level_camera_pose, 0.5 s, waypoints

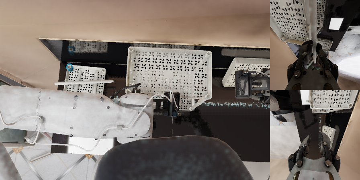R 342 709 146, -28 96 2, 5 0 100, 30. L 2 763 118, 1 95 30, -5 30 -95, 10. Camera 1064, 0 98 20, 100 0 0
R585677287472596502505500600030 L500691279501595530495530405010

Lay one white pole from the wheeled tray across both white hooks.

L529692279503591542495542409000
